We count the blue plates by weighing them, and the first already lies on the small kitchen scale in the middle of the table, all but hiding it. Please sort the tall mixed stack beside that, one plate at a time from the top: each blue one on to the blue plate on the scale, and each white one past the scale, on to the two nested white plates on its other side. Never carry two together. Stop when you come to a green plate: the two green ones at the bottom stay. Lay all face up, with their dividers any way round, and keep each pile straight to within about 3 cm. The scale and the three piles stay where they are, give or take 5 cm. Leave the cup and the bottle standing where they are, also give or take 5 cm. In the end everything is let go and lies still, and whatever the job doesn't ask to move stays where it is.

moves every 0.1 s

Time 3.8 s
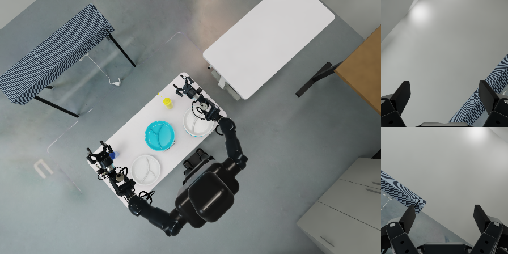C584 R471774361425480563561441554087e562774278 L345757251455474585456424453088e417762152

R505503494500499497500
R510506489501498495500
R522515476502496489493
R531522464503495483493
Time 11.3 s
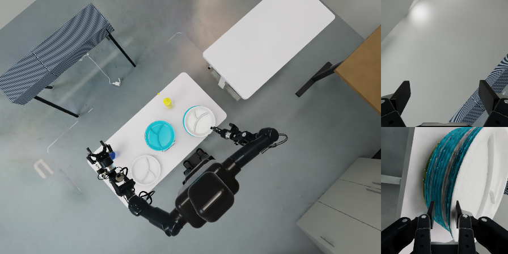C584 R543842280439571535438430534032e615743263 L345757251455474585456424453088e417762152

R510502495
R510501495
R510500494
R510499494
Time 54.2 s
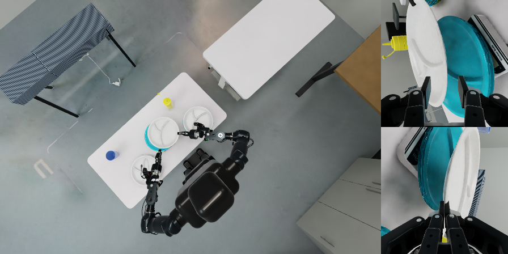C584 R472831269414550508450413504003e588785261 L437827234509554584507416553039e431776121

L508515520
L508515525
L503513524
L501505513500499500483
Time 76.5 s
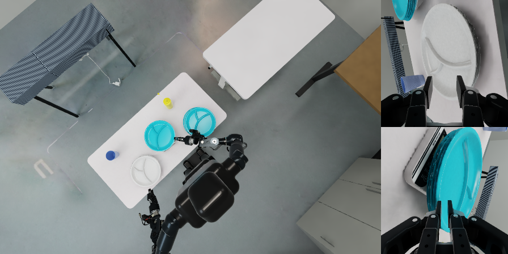C584 R465840259419557513443418508013e580791255 L417834157466558574476418553035e451743082

R525487501500501500508
R535487503500503500505
R552494508500506499500
R562499512500507500500e553469498
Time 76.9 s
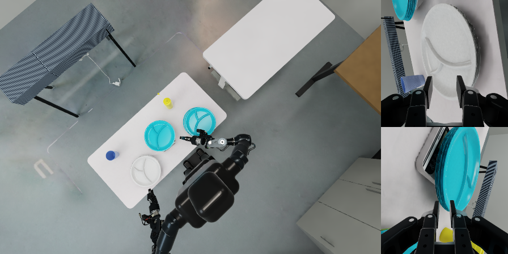C584 R481835261420557518445418511019e594785254 L417834157466558574476418553035e451743082

R569504515500508499496e554462496
R570506515500508498500
R570506515500508499495
R570507515500508499500
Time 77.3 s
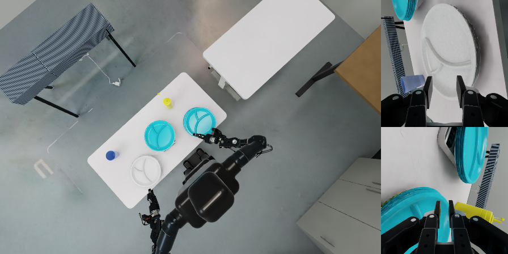C584 R507836268421556527447417517015e612769251 L417834157466558574476418553035e451743082

R570509513499508498500
R570510514500508498500
R567509513500508498500
R564509512500508498500
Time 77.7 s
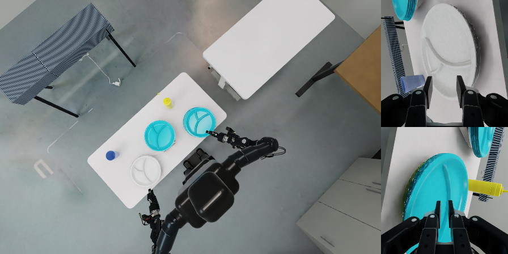C584 R531838273425556535449417523014e621755248 L417834157466558574476418553035e451743082

R552507510500506498500
R543507508499505498500
R528504506500503499500
R519503503
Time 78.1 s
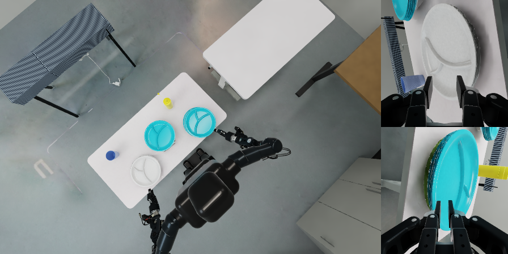C584 R548840277428557540450418527014e623749247 L417834157466558574476418553035e451743082

R508500501
R503500501e502500495
Re502501495
hold
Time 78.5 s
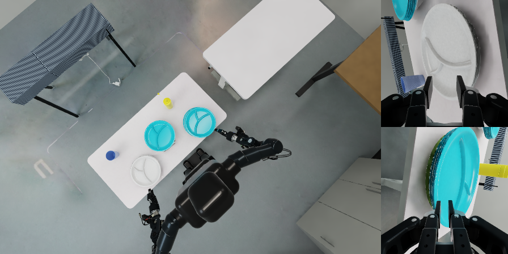C584 R550840277429557541450418527014e623748246 L417834157466558574476418553035e451743082

hold
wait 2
R499511500
R499522500
R494520505
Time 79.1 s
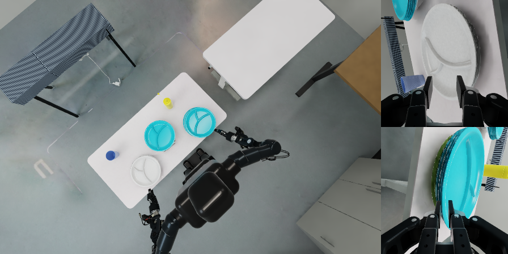C584 R549846277429557540449418527014e623753244 L417834157466558574476418553035e451743082

R488512508
R490505506e498512494
R495503503e500507492
R500502502500501500486
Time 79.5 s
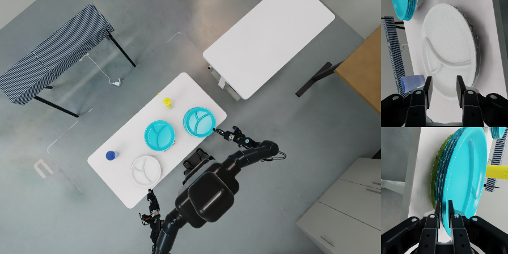C584 R546848279428557540450418527010e622758242 L417834157466558574476418553035e451743082

R501501501500501500486
R501500500500500500495
hold
hold
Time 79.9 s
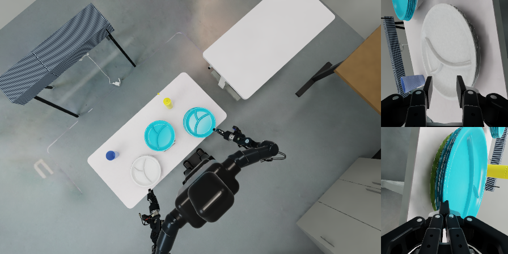C584 R546848279428557541450418527002e622758242 L417834157466558574476418553035e451743082

hold
R498493500
R495484499501500502498
R478470495502498503498
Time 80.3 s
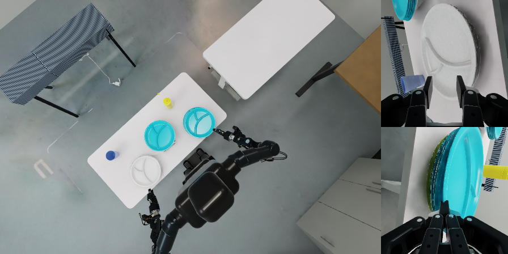C584 R544844278428556541450417526002e622756243 L417834157466558574476418553035e451743082

R464460493502496504498
R446462490501493504498
R438472487500493502498
R429480487501492502498
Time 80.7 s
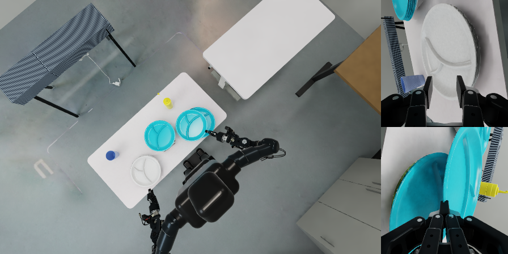C584 R525834273424556534448417522002e620757246 L417834157466558574476418553035e451743082

R426486487501492503498
R425491487501492504498
R425493487501492504498
R425495487500492503498
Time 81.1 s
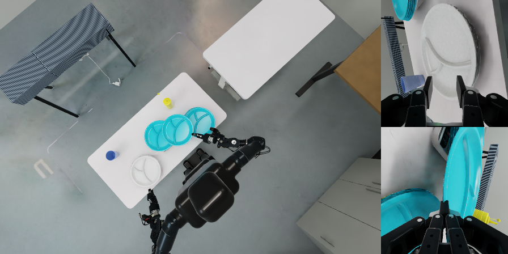C584 R497833267421556525447417515002e607776250 L417834157466558574476418553035e451743082

R425495487500492503498
R428497486501492503498
R431500486500492502498
R446508489500494500498
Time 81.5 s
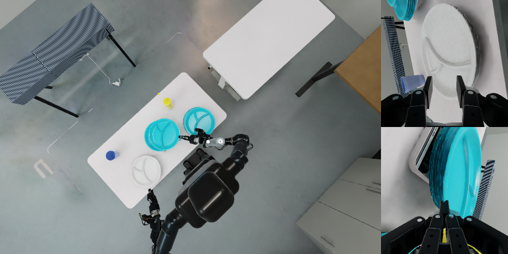C584 R471836262418555517446417510002e587789254 L417834157466558574476418553035e451743082

R460513493500496499498
R478515495499498498498
R488510497499499498498
R495504499e493498506
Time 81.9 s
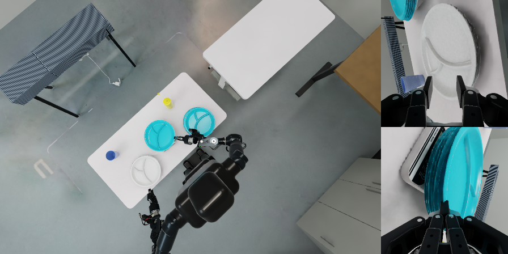C584 R463841261420558514443419509002e577792255 L417834157466558574476418553035e451743082

R497501499e497497506
R498499500
hold
hold
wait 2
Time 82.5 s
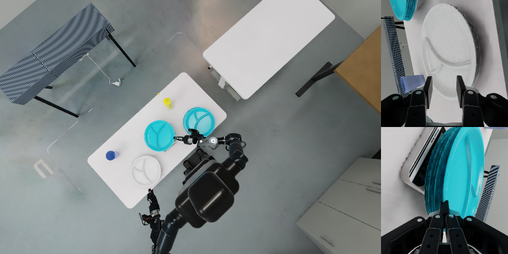C584 R463841261420558514442419509002e576792256 L417834157466558574476418553035e451743082

R500499500500500501514
R500499500500500501509
R500500500500500500506
hold
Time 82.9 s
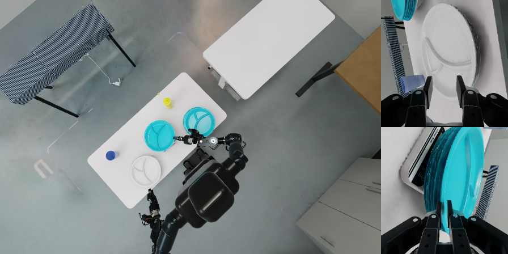C584 R463841261420558514443418509011e576792256 L417834157466558574476418553035e451743082

hold
hold
R502497500
R505494499
R510492499500500500505
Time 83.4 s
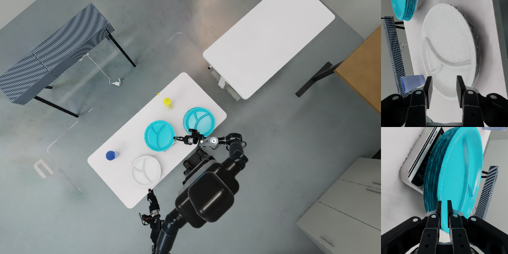C584 R463840260419558514443418509011e577792256 L417834157466558574476418553035e451743082

R514490499500500500505
R526489501500501500508
R536488503500503500505
R551496508500506499500e545477501
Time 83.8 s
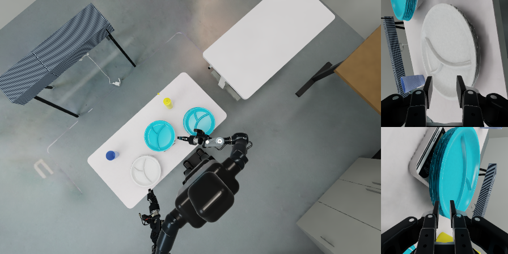C584 R475834261419557516444418510019e589787256 L417834157466558574476418553035e451743082

R561503512500507499500e551470497
R569510514500508498496
R569510514500508499500
R569511513500508498495
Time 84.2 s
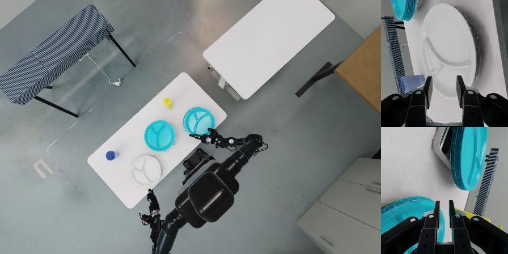C584 R500836267421556525446417516016e608773253 L417834157466558574476418553035e451743082

R570511513500508498500
R569511513499508498500
R570512514499508498500
R567511513500508498500
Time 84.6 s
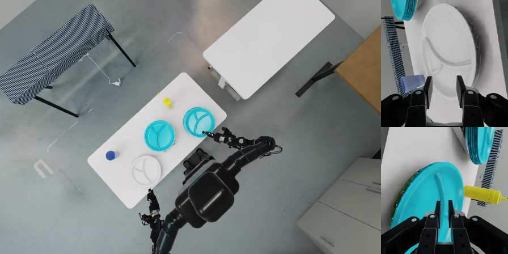C584 R523838272423556533449417522014e618760250 L417834157466558574476418553035e451743082

R564511512500508497500
R552509509500506498500
R542507508500505498500
R528505505499503499500
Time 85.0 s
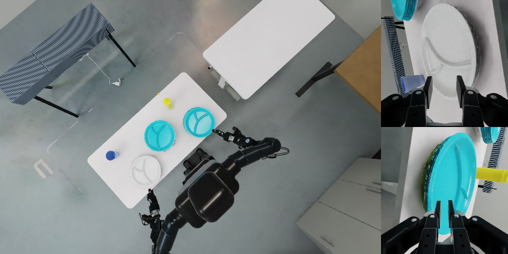C584 R545842276428557540450418527014e622751248 L417834157466558574476418553035e451743082

R518503503
R509501502
R504501501e502500495
Re502501495
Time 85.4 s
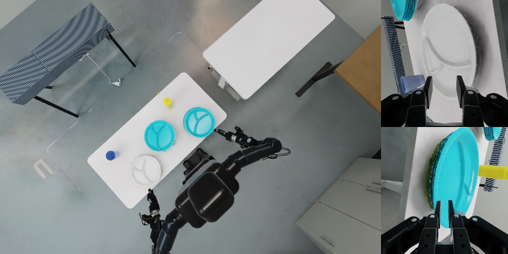C584 R548842277428557540450418527014e622750247 L417834157466558574476418553035e451743082

hold
hold
hold
R500512500
R499523500
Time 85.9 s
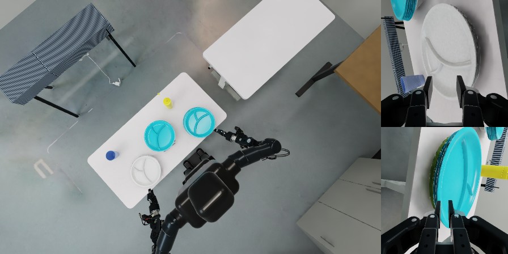C584 R549845277428557540449418527014e622752246 L417834157466558574476418553035e451743082

R492519504
R487511507
R489504506e498512493
R494502502e500508491
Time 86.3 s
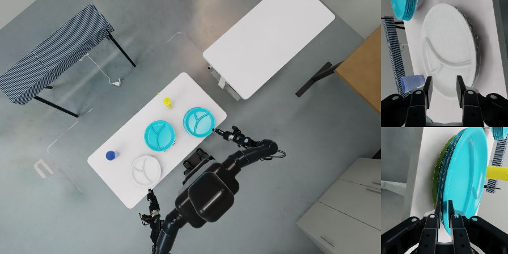C584 R545849279428557540450418527014e621759244 L417834157466558574476418553035e451743082

R499501501501502500486
R500501500500501500486
R500500500500500500495
hold
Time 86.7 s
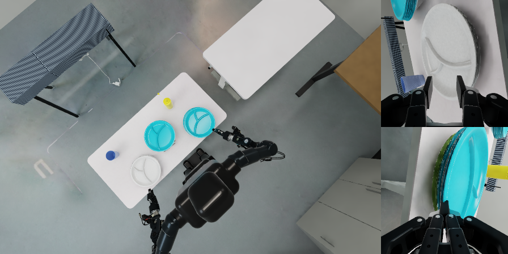C584 R545850279429557541450418527002e621760242 L417834157466558574476418553035e451743082

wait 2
R498492499500500501498
R495484499501499502498
R480467496502498503498
R467455494502496504498
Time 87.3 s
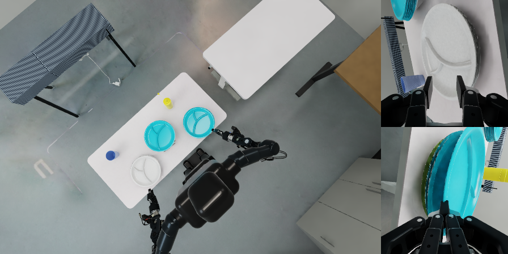C584 R540841277427555540451417525002e622756244 L417834157466558574476418553035e451743082

R450455489501494504498
R442463487501493502498
R432474486501492502498
R429484486501492502498
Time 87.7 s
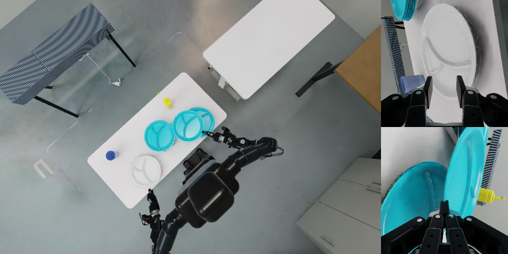C584 R518831272424556532448417520002e618759248 L417834157466558574476418553035e451743082

R426490486501492504498
R424492486501492504498
R425496486500492503498
R425496486500492503498
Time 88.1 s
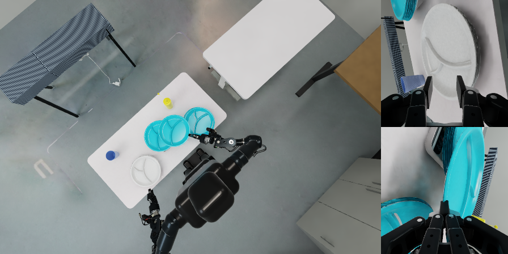C584 R494832266421556524446417515002e606778252 L417834157466558574476418553035e451743082

R428499486501492503498
R430500486501492503498
R446508489500494500498
R460514492500495499498
